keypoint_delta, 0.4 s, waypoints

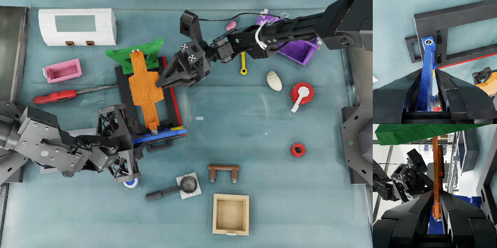R -55 687 281, -86 -3 -51, -2 100 -2, 5. L -103 704 155, 34 88 33, -22 -27 94, 13. Camera 783, 0 97 26, 100 0 0

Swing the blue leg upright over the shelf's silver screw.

R497499503503504496503495496 L499499505501504489499500497
